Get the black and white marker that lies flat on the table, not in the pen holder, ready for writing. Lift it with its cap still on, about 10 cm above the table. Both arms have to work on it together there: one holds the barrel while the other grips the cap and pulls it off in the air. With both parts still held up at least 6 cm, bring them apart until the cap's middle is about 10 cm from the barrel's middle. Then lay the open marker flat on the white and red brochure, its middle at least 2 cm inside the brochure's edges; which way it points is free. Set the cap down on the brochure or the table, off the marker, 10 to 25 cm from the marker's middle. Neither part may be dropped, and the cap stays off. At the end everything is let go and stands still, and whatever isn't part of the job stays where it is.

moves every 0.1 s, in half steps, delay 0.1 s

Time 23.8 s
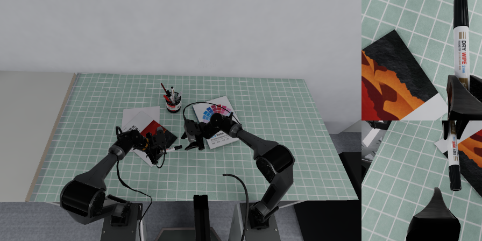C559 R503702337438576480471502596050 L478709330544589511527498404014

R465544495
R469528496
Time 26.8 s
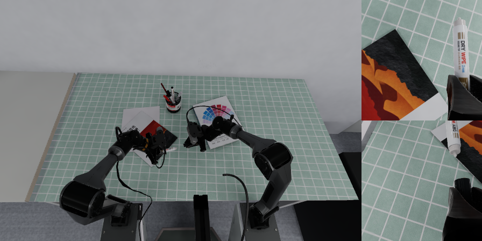C559 R507709339437576482474501597016 L478709330544589512528499404014

R503500497
hold
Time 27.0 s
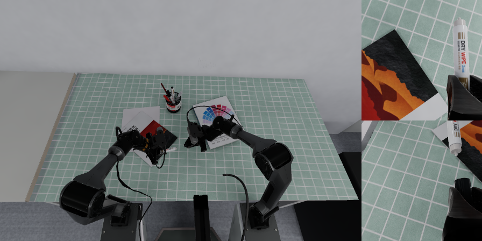C559 R507709339437576482473501596016 L478709330544589512528499404014

hold
hold
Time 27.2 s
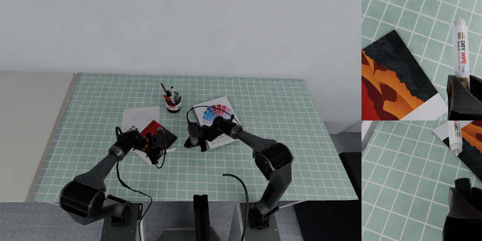C559 R507709339437576482473501596016 L478709330544589512528499404014

hold
R497508503500502500490 L491504510499496498490
R492514507500504500490 L484510520499492498490
R487528511500508500490 L469520534501486497490
R482542516500510500490 L460528545501480496490
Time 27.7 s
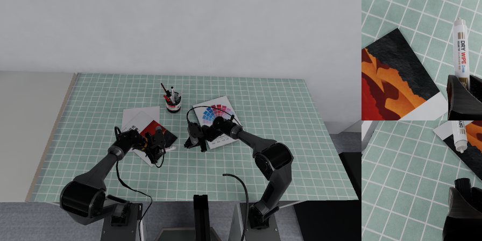C559 R507710338438576481473501596016 L476709331544589513530499405014

R478552516500512500490 L456536551501478496490
R478552516501514502490 L457540554501476496490
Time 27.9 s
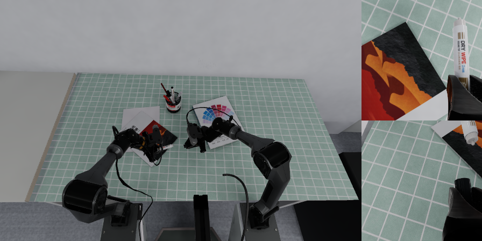C559 R506714340437576483476502597016 L472712335544588516536498407014

R479552513501514502490 L458546552503476495490
R481552513501512502490 L460550549503476495490
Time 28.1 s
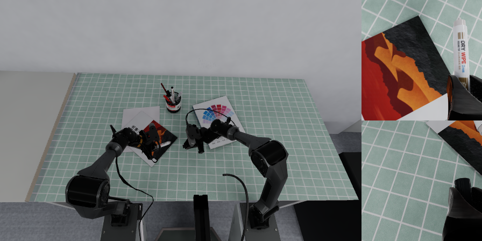C559 R505718341437576486479501598016 L469715339544588519542498409014

R485554511500512500490 L463556546503476495490
R486554509500512500490 L465560541503474495490
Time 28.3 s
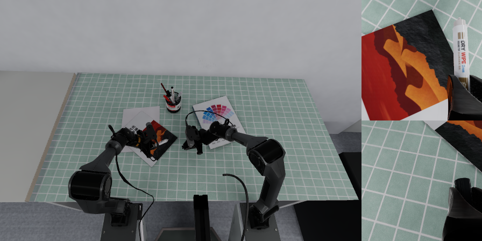C559 R504722341436576487482501598016 L466719343544587522548498412014

R489550506500512500490 L473562532501476496490
R491548505501510502490 L480562522501480497490
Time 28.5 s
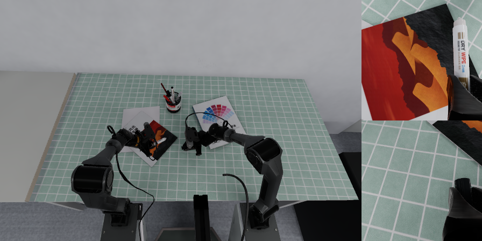C559 R504725342436576488484502599016 L465723345544586525552498415014

R493546504500508500490 L485556513502488499490
R493546504 L490550508502492499490
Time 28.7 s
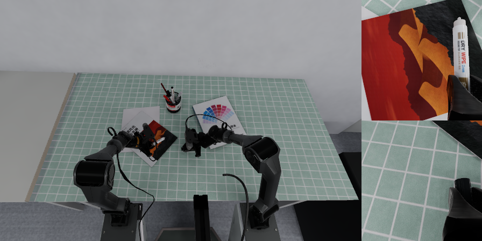C559 R504729342436576490486501599016 L464728346543586527556498417014

R495540504 L492540507
R495534504 L493534504
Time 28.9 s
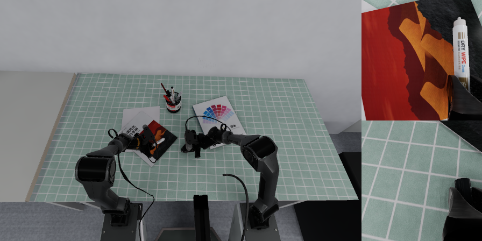C559 R503732342436576490486502599016 L463731347543585529557498418014

R495524504 L493526504
R497518503 L492520503
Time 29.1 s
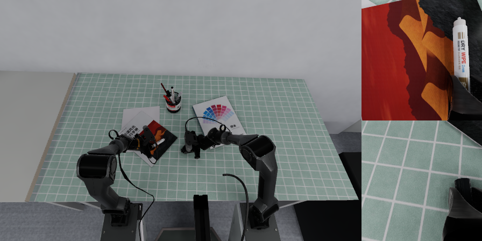C559 R503734342436576490486501599016 L463733347543585529558499418014

R497514503500504500525 L494514500498498501526
R497512503500504500525 L493512498498498501526
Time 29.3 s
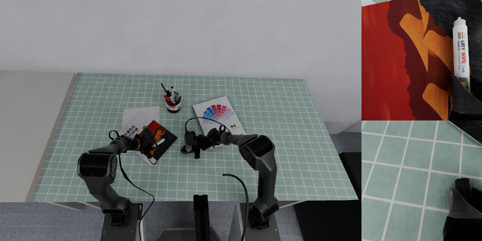C559 R503734342435576490486501599021 L463734347543585529557499418021

R497512503500504500518 L493510498498498501519
R499510503 L494510500
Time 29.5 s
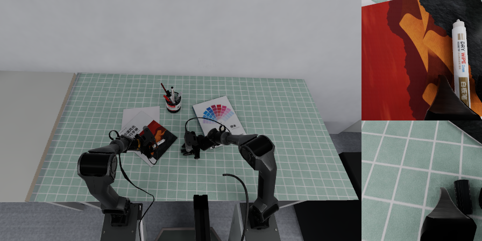C559 R503734342435576490486501599038 L463734347543585529557499418038

R499510503 L494510500
R499508503 L494508500
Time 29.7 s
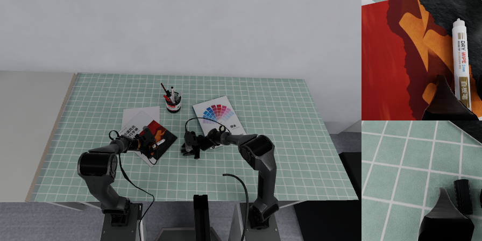C559 R503735342435576491487501599039 L463734347543585529557499418039

R498504501 L494506500
R500488500 L496488499
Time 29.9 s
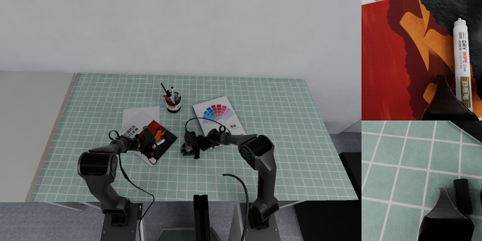C559 R503735342435576491488501599039 L463735347543585529558499418039

R500472500 L495472497
R506436500 L492436494
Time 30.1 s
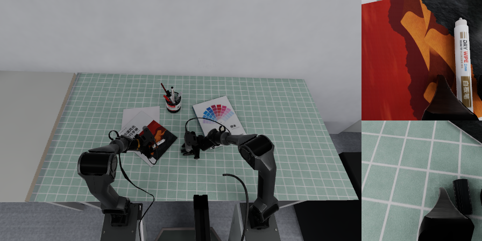C559 R503735342435576492489502599039 L462734347542586529559498419039

R513402500 L492400494
R519394500 L492390494
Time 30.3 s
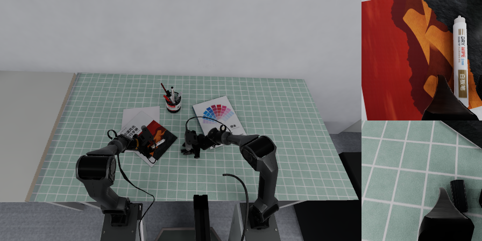C559 R504731342436576492490502599039 L461730346542586529559498419039

R524400502 L490398491
R520436502 L492434490
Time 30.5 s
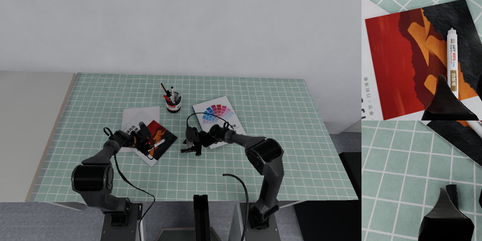C559 R505723342435576492489501599039 L460722346542586529559498419039

R511464503 L497462492
R506482500 L501480497
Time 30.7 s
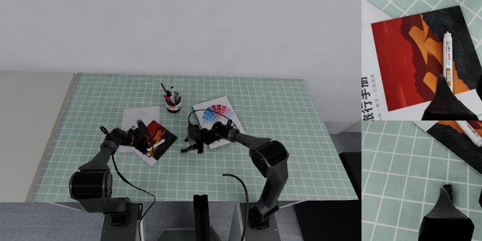C559 R506718343435576492489502599039 L459717345543586529559498419039

R504486501 L503482501
R503486503 L503482503
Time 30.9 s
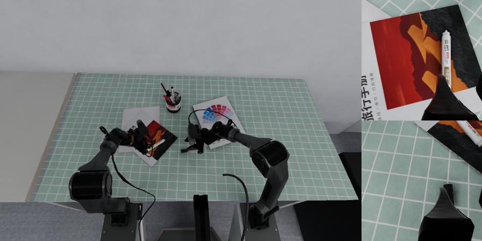C559 R506718342435576491489502599039 L459717345543586528559497419039

R503486503 L503482503
R503486503 L503486501
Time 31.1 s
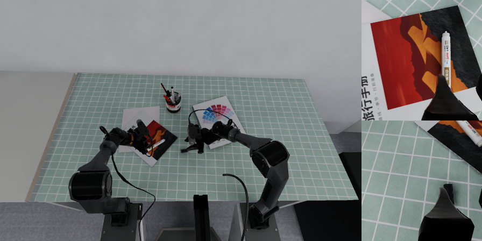C559 R507718343435576491489502599039 L459716345543586529559498419039

R501490502 L503492501
R500496500
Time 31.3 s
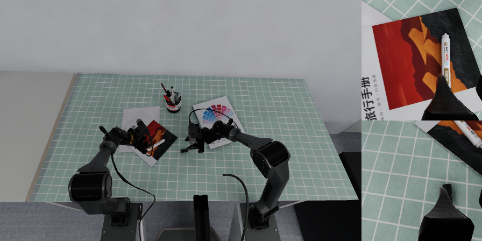C559 R507716343435576491488501599039 L459715345543586529558498419039

hold
hold
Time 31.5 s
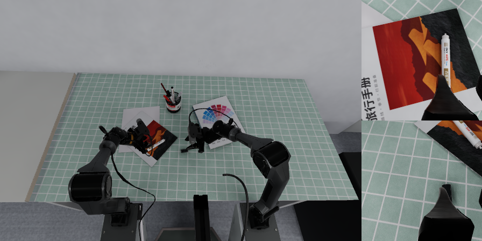C559 R507716343435576491488501599039 L459715345543586529558498419039

hold
hold
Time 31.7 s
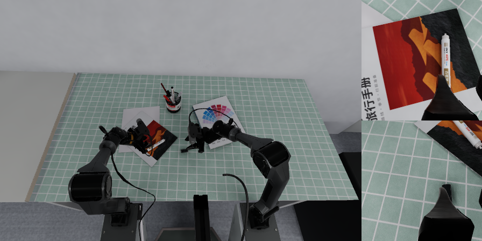C559 R507716343435576491488501599039 L459715345543586529558498419039

hold
hold
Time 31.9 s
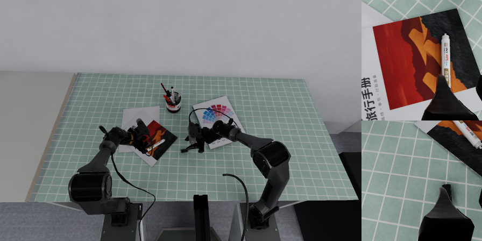C559 R507716343435576491488501599039 L459715346543586529558498419039

hold
hold
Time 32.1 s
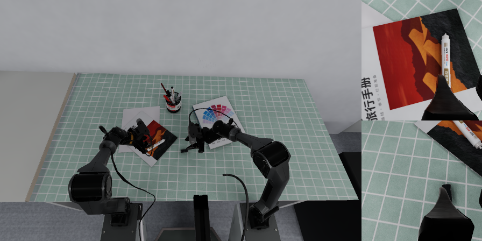C559 R507716343435576491488501599039 L459715346543586529558498419039

hold
hold
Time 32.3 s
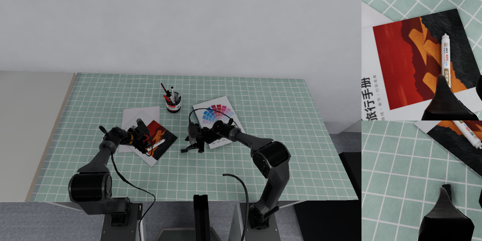C559 R507716343435576491488501599039 L459715346543586529558498419039

hold
hold
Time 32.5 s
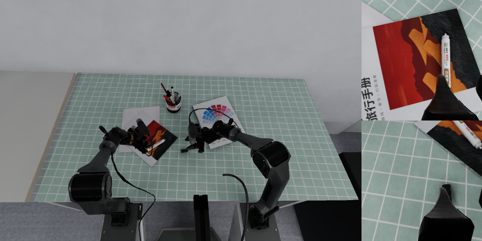C559 R507716343435576491488501599039 L459715346543586529558498419039

done
